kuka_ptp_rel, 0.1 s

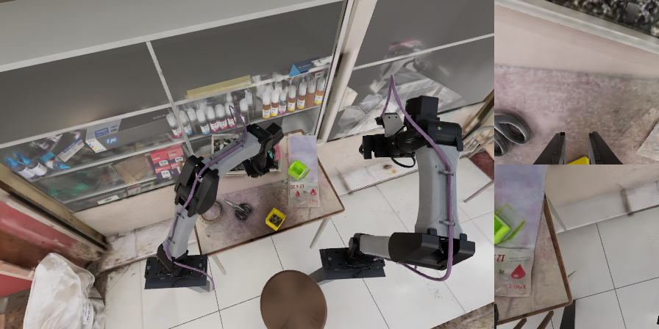R joints -13 74 91 -80 -6 -11, 271 -354 310, 45 1 -89, 0 -100 -1, 90. L joints -45 125 110 -73 1 -63, 305 8 112, 1 -3 -100, 32 -95 3, 13. Camera -144 68 947, 51 -2 -86, -5 -100 0

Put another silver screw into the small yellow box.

L: PTP_REL {A1 1.28, A2 1.43, A3 1.92, A4 -0.88, A5 -0.07, A6 1.12}
L: GRIP(11.4)
